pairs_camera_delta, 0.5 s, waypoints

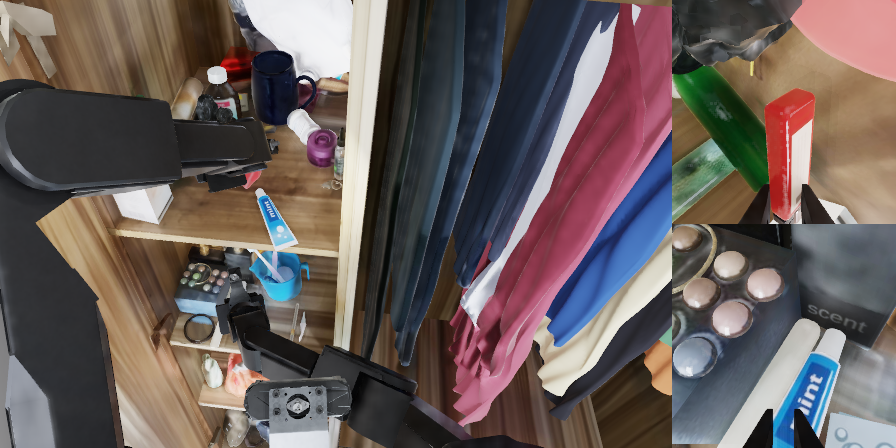R -233 182 1092, -36 -14 92, 92 -20 33, 10. L -237 -98 808, -65 8 75, 25 96 11, 15. Camera 983, 3 -66 -75

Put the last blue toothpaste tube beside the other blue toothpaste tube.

R: position x=+3 y=+0 z=+2 rotation rx=+0.0 ry=+0.2 rz=+0.0 grip=+1 | L: position x=+7 y=-33 z=-40 rotation rx=+6.9 ry=+8.4 rz=+21.9 grip=-15
